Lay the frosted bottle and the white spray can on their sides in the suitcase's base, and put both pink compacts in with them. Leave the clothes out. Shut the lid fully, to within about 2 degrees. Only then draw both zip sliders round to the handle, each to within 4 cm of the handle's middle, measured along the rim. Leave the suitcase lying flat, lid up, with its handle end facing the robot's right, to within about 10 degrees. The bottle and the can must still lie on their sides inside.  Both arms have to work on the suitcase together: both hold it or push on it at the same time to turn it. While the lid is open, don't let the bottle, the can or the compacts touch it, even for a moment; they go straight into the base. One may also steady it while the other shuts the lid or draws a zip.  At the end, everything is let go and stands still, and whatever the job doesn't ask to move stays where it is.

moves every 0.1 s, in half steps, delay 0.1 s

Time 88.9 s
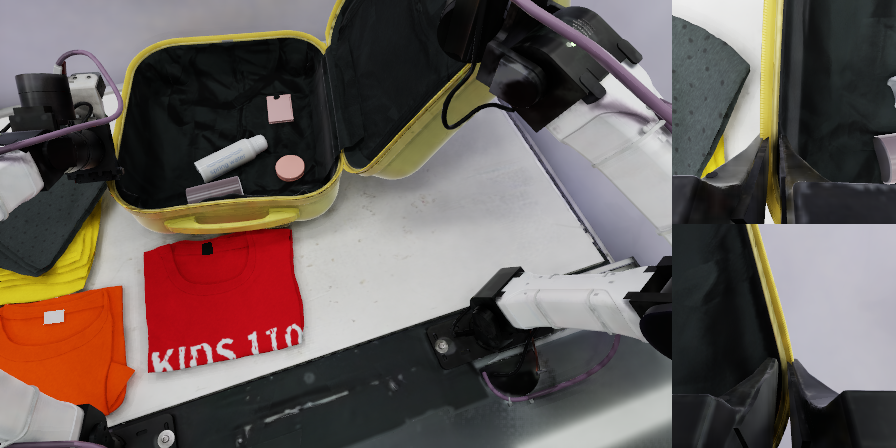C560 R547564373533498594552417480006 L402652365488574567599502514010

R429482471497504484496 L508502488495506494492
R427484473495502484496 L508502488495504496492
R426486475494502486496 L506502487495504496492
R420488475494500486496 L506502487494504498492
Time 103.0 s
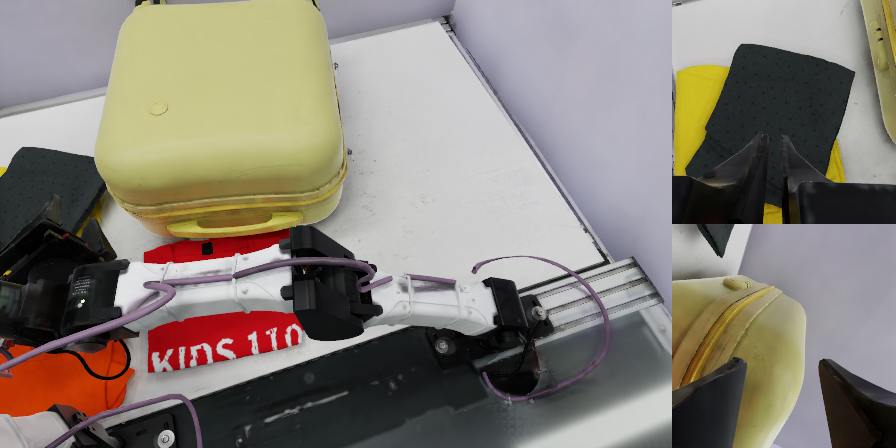C560 R404634330450530581456410506051 L362624345499543590600499502008

R545394535473488519486 L507498504500502500495
R554362547468488528495 L514496509
R557360545467488531500 L519494512
R558384543466488527500 L531488520500504500500
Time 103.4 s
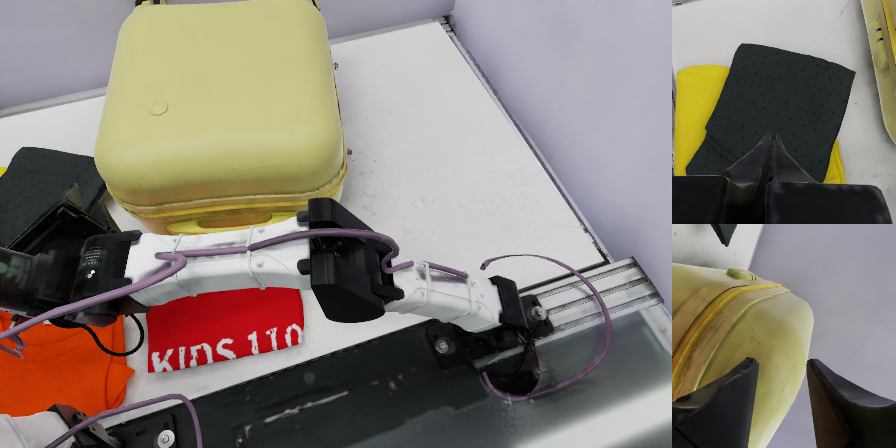C560 R411623337446537576460410515035 L363624346499544590600500502000

R557418539464486520500 L545482529501506498500
R559442538464484514500 L554476536501508498500
R564454541462484513500 L562468543503508499500
R570452545462486515500 L567462546503508499500
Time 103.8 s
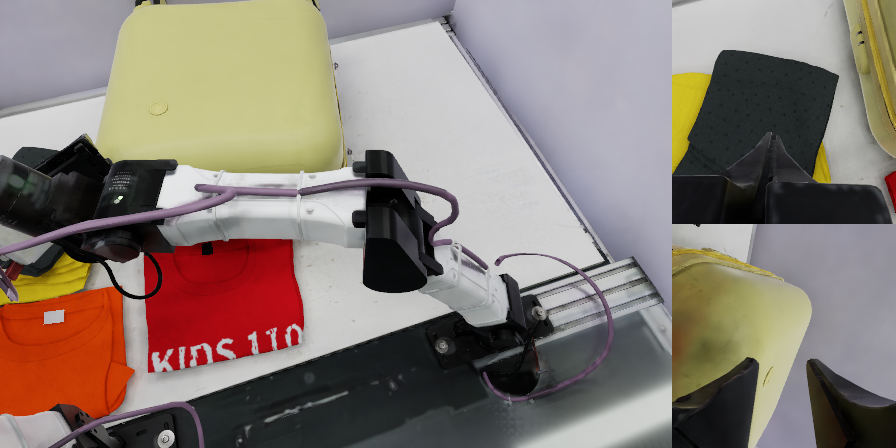C560 R419614344442543569465410527035 L370623350504544590600499496000

R572446546461486517500 L572464550503508499500
R550454526470488516500 L550472535
R550464526470488516500 L548474534503502499500
R552476527468488515500 L549476537501502498500
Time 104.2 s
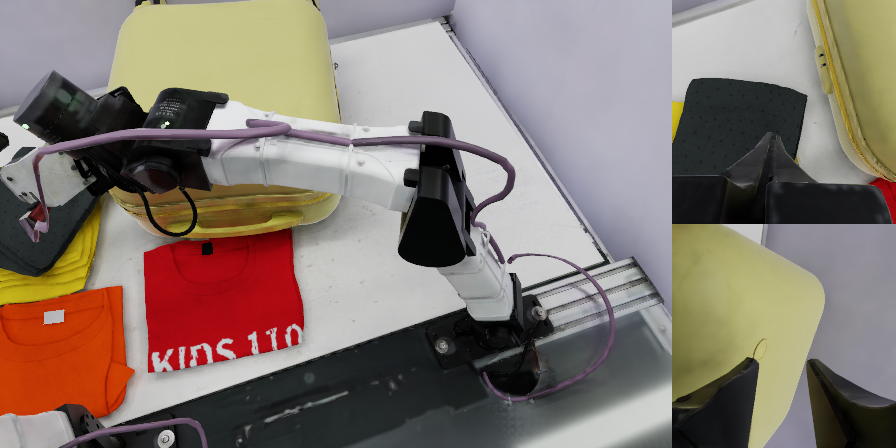C560 R428608353439548563470412538035 L380619356509543590600499490000

R564484537464486514500 L563470545501504498500
R554476530472488514500 L553472538
R559468531474490517500 L554474536503504499500
R557468526471488518500 L552476535503502499500
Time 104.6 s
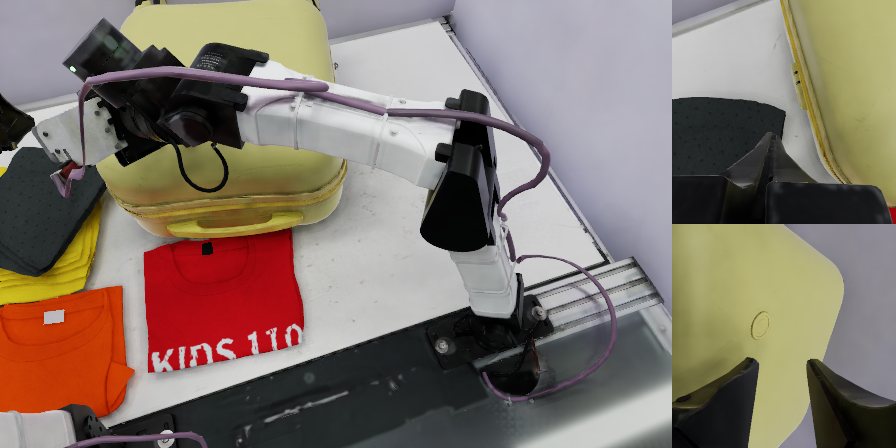C560 R436608362437554556472417549035 L390617362513543589599499486000

R562478530467486519500 L563472545503504499500
R550480520472486516500 L555474538
R557482524474488517500 L556474536503504497500
R557482518473486519500 L556476536503502497500
